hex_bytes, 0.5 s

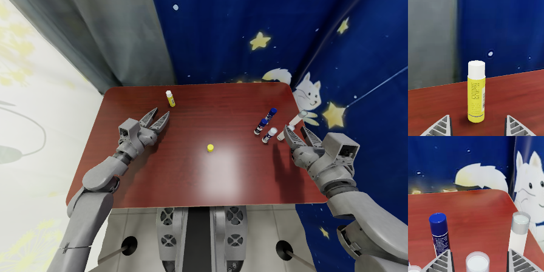R 323 454 241, 10 46 88, 99 0 -11, 51. L -200 510 361, 34 25 91, 94 0 -35, 50. Base. Camera 563, -2 90 43, 100 2 0

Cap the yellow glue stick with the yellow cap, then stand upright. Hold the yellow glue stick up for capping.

6A15B45AD9717E874C926800800800800800800928800800800
